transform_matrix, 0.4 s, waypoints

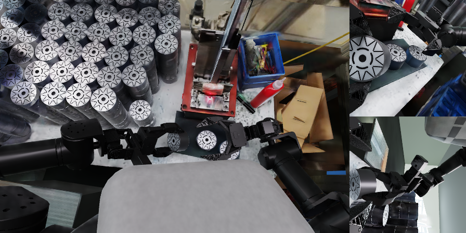R 268 -30 130, -34 94 4, 94 34 7, 92. L 275 24 73, 26 -79 -55, -73 22 -65, 76. Camera 147 20 849, 26 5 -96, 18 -98 0
right matrix: -0.050 0.938 -0.344 0.268 -0.065 0.341 0.938 -0.030 0.997 0.069 0.043 0.130; gripper: 0.092
left matrix: -0.635 -0.728 0.259 0.275 -0.571 0.216 -0.792 0.024 0.521 -0.651 -0.552 0.073; gripper: 0.076

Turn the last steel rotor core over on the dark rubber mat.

right matrix: -0.040 0.936 -0.350 0.265 -0.047 0.348 0.936 -0.039 0.998 0.054 0.030 0.124
left matrix: -0.574 -0.789 0.219 0.280 -0.680 0.311 -0.664 0.016 0.455 -0.530 -0.715 0.081; gripper: 0.057
